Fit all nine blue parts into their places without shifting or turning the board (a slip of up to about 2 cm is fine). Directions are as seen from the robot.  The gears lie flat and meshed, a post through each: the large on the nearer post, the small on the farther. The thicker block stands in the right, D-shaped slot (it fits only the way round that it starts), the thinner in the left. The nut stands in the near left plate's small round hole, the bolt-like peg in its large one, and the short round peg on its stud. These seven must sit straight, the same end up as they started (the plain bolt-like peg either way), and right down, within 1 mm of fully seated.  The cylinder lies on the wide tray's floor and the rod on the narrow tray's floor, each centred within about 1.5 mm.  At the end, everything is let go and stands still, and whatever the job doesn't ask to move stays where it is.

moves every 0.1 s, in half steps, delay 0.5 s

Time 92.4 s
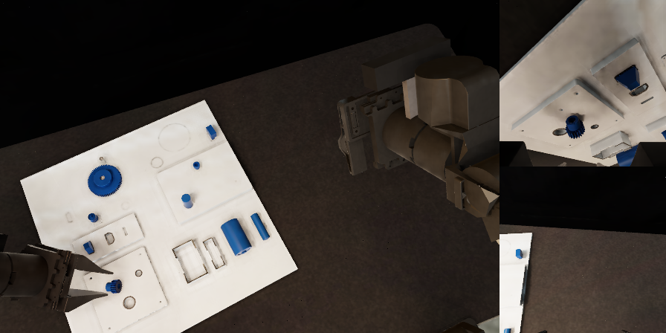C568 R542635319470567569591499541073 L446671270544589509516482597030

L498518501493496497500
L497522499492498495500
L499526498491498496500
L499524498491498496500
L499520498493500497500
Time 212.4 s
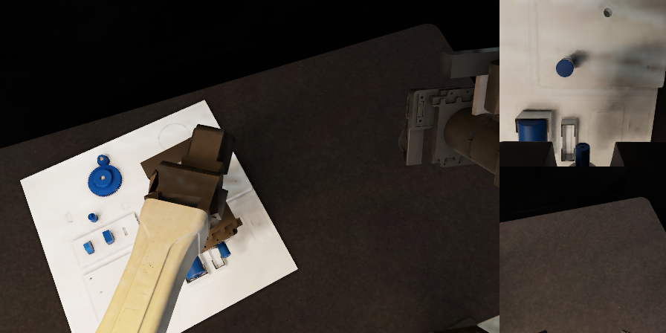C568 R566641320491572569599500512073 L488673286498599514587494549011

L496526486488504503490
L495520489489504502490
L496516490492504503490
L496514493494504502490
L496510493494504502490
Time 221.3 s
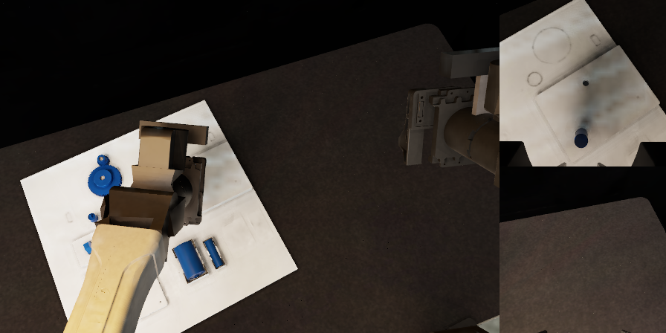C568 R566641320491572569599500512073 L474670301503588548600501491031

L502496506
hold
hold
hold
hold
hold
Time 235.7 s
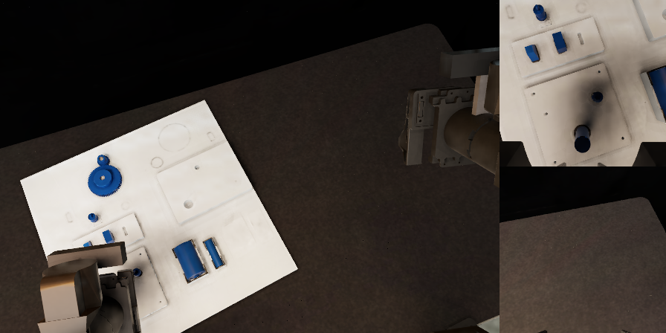C568 R566641320491572569599500512073 L452673258493589546599500515032

L495394534503508501500
L494374546503508501500
L494372549500508500500
L493386545500508500500
L494400542503508501500
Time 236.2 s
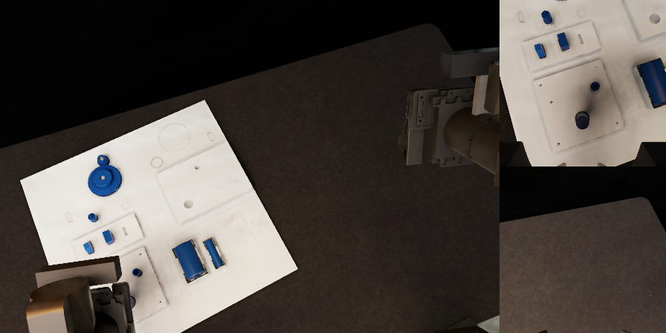C568 R566641320491572569599500512073 L453668253493589545599500515032

L494422539507506500500
L492436543511504502500
L492454543515504502500
L492466543518502503500
L493472545521502503500
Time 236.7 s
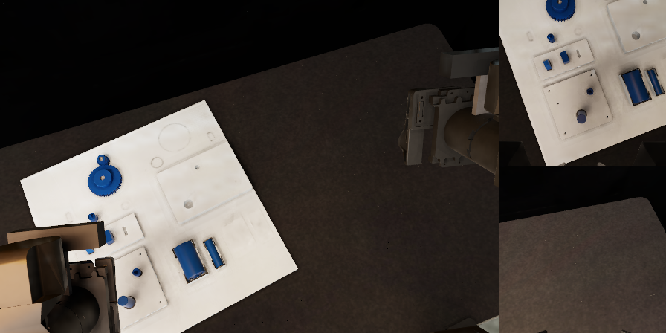C568 R566641320491572569599500512073 L453647257496593537599500511032

L492472550523502502500
L491472553525502503500
L491470556525502503500
L490472554525502503500
L490478547522500505500
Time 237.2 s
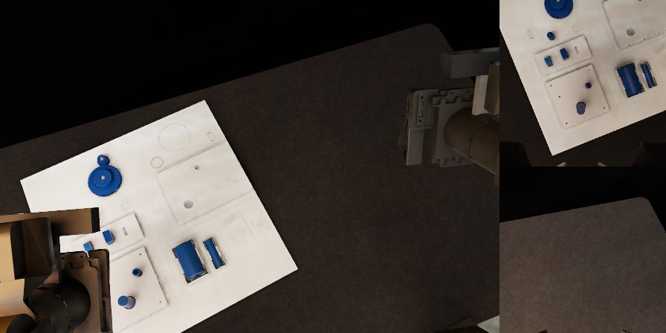C568 R566641320491572569599500512073 L453642255497595532600500510032

L492488536517500504500
L496496524511500502500
L497498514506500501500
L498500508
L500500500
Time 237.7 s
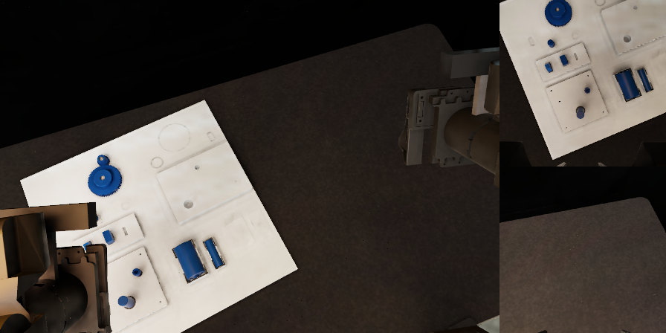C568 R566641320491572569599500512073 L452639259497593538600499509032

hold
hold
hold
hold
hold
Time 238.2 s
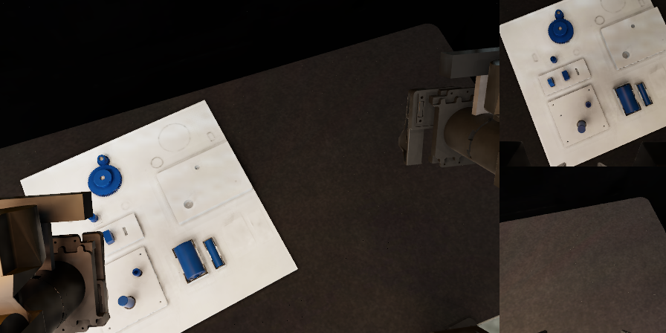C568 R566641320491572569599500512073 L452639262497591542600500509032

hold
L500502496
L500502496
L500502496
L500502496
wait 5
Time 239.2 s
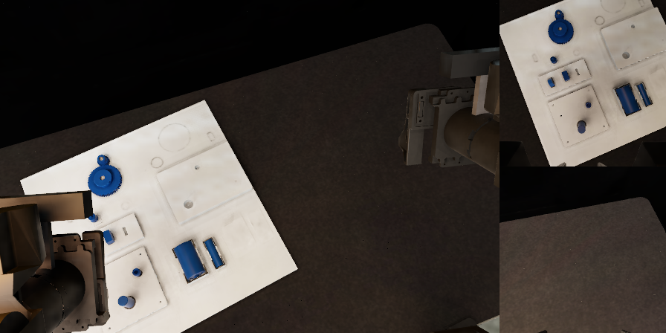C568 R566641320491572569599500512073 L452639262497591542600500509032

hold
hold
hold
hold
hold
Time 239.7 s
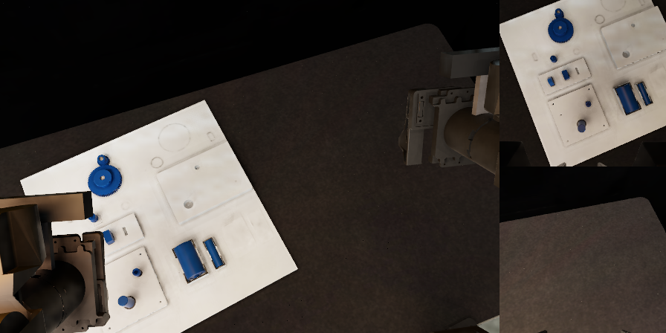C568 R566641320491572569599500512073 L452639262497591542600500509032

hold
hold
hold
hold
hold
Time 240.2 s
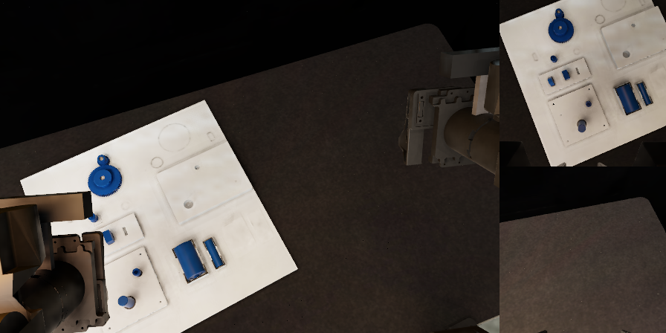C568 R566641320491572569599500512073 L452639262497591542600500509032

done
